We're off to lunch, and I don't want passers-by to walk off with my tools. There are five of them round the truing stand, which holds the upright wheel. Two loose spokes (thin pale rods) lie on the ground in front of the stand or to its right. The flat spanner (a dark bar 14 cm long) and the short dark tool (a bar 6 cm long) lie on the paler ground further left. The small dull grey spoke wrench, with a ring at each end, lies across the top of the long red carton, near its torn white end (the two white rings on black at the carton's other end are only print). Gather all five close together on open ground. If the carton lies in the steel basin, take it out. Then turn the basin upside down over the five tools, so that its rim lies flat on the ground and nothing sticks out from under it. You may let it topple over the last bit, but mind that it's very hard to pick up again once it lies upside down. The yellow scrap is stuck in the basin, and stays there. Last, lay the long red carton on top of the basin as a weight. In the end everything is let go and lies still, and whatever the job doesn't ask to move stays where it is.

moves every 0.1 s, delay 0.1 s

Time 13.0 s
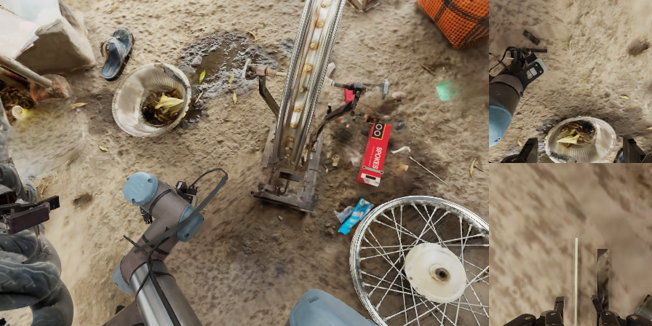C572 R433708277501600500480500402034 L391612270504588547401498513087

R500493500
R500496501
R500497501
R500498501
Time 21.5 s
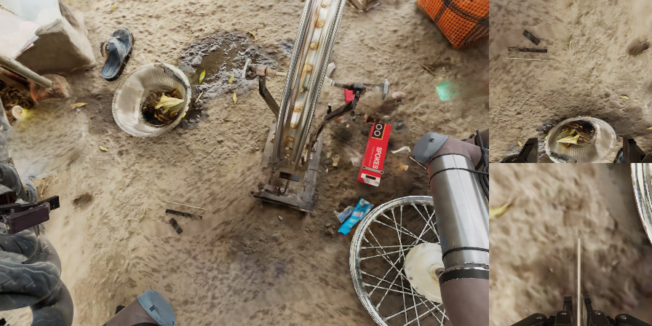C572 R648709306500600500428500430014 L391612270504588547401498513087

R498507500
R498506500
R498506500
R498505501
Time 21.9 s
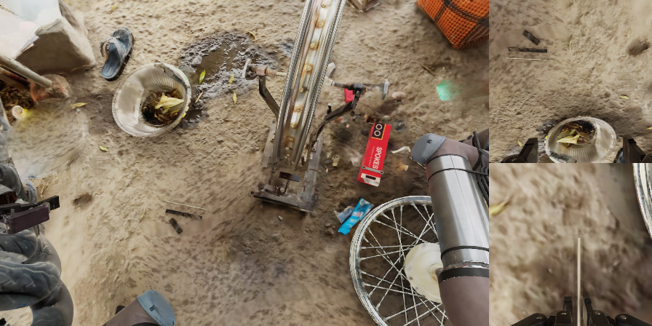C572 R648711306500600500428500431014 L391612270504588547401498513087

R498505501
R498505501
R498505501
R498505501
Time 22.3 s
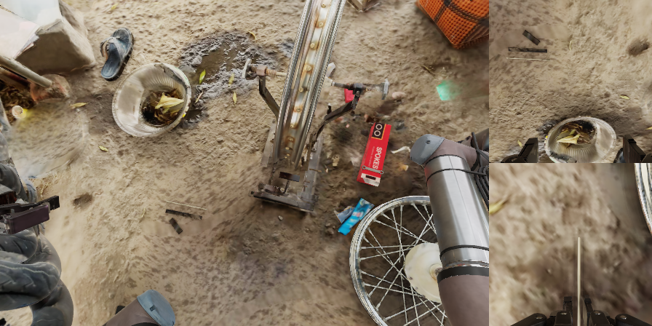C572 R648712306500600500428500431014 L391612270504588547401498513087

R498505501
R498505501
R499505500
R499505500
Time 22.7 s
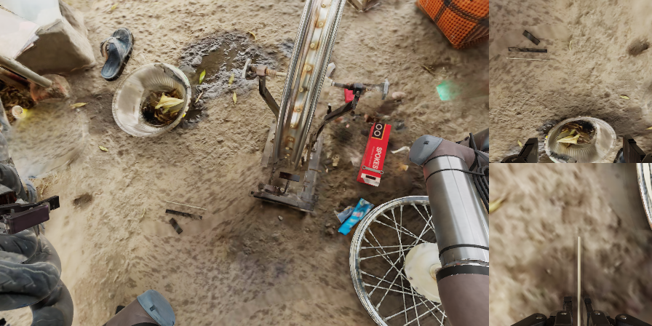C572 R648713306500600500428500431014 L391612270504588547401498513087

R499504500
R499503500
R499502501
hold
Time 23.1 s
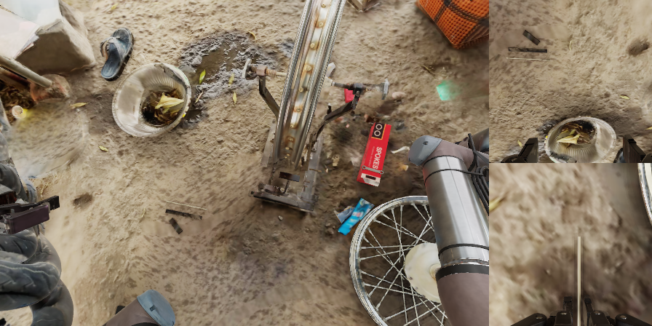C572 R648714306500600500428500431014 L391612270504588547401498513087

hold
hold
R499501500
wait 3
R499501500
R499501500
R499501500
R499501500499500500486
R499500500499500500486
R499500500499500500486
hold
